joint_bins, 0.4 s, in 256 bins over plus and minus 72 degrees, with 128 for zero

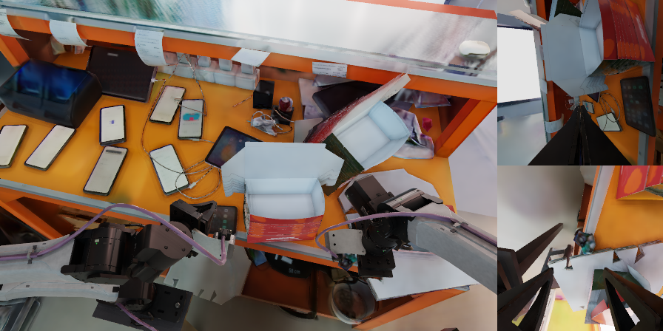R joints 39 84 53 -58 2 -62, 189 -168 94, 3 -2 -100, 98 19 2, 69. L joints -72 25 28 -37 -47 59, 172 178 226, 87 -32 -38, -39 6 -92, 0. Camera -97 37 812, 54 12 -83, 22 -97 0

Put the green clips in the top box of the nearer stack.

127 138 130 136 128 89 193 128 128 128 128 128 128 0
